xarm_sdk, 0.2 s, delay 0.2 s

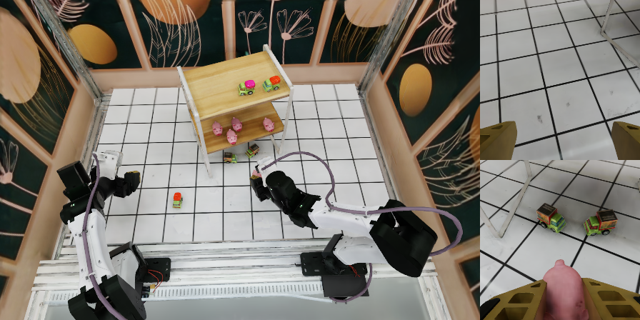R 265 -82 110, 77 41 -50, 47 -89 -1, 22. L 262 334 173, 78 -23 -58, -26 -96 2, 67. Camera -178 -9 967, 51 -2 -86, -3 -100 0
right.set_servo_cartesian([264.6, -82.3, 110.1, -179.0, -60.2, 26.8])
right.set_gripper_position(197)
left.set_servo_cartesian([261.8, 333.7, 173.1, 178.0, -54.7, -13.6])
left.set_gripper_position(614)

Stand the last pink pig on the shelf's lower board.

right.set_servo_cartesian([322.5, -74.8, 192.1, -179.2, -64.1, 8.1])
right.set_gripper_position(137)
left.set_servo_cartesian([262.0, 333.8, 173.4, 178.1, -54.7, -13.6])
left.set_gripper_position(619)
